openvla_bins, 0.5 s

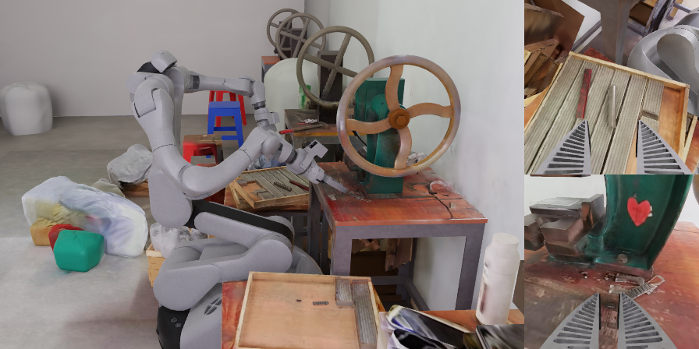R 293 49 1855, 79 46 41, 28 33 -90, 27. L 59 -81 2381, 27 96 0, -77 22 -60, 71. Camera 915, 0 -94 -34

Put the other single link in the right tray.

128 129 128 128 129 128 35 128 128 128 128 128 128 152
